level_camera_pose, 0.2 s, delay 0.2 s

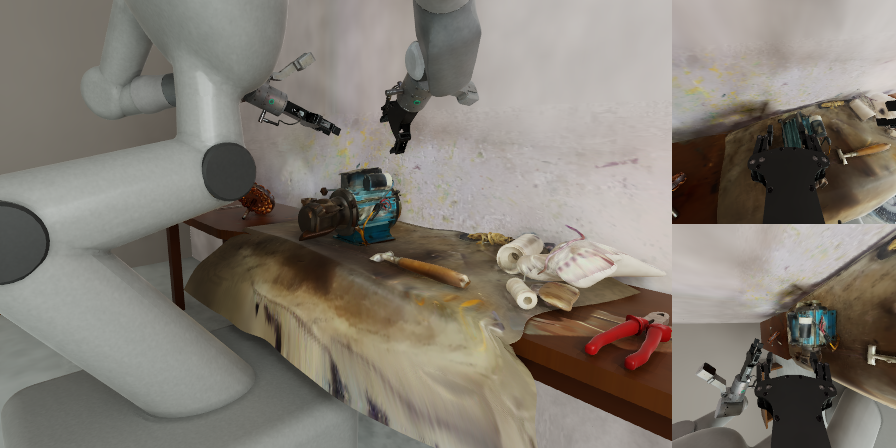R 116 12 949, -16 47 87, 26 87 -42, 67. L -16 6 1124, 81 42 40, 45 0 -90, 46. Camera 283, 0 21 98, 100 0 0
R529503487484547587526587458067 L496502531581542540545500410046

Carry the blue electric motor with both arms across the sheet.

R530507485485550585525585454067 L496502531581542540545500410047
